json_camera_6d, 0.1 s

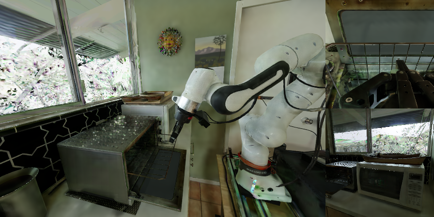R 45 151 540, -34 89 32, -27 23 -93, 0. Camera 477, -4 -97 -23
{"arm": {"position": [0.045, 0.151, 0.540], "rotation": [0.899, 0.406, -0.165, -0.274, 0.227, -0.935], "gripper": 0.000}}

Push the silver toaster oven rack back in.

{"arm": {"position": [0.074, 0.185, 0.499], "rotation": [0.874, 0.471, -0.117, -0.250, 0.230, -0.940], "gripper": 0.000}}
